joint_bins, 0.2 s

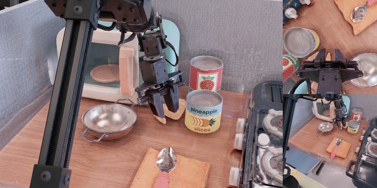R joints 6 43 -22 -13 75 -41, 422 2 43, -9 -25 -96, -77 63 -9, 24. Camera -172 -142 413, 83 26 -49, 30 -95 0

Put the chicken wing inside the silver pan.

128 128 129 128 127 128 111
